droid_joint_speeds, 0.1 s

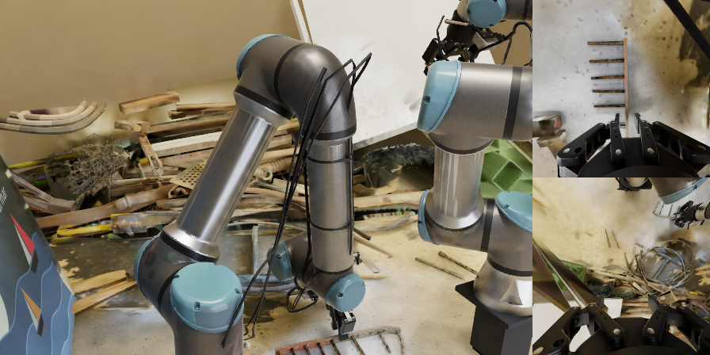R joints 44 -127 111 -95 -71 -42, 370 -412 569, 47 0 -88, 1 100 0, 87. L joints 7 -57 141 -183 -88 16, 191 -39 37, 5 -14 -99, 99 -14 7, 34. Camera -808 624 938, 83 -39 -40, -43 -90 0

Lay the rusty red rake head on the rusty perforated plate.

[0.00, 0.00, 0.00, 0.00, 0.00, 0.00, 0.00, 0.00, 0.05, -0.01, -0.04, 0.00, 0.00, 0.62]
